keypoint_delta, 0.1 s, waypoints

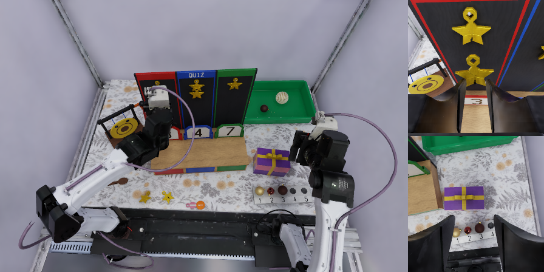R 325 695 362, 11 57 81, 99 0 -14, 58. L -146 673 508, -10 19 98, 99 4 10, 30. Camera 999, 0 86 51, 100 -1 0

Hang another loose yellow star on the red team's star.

R500500500495500500504500499 L500488502495494499519497503
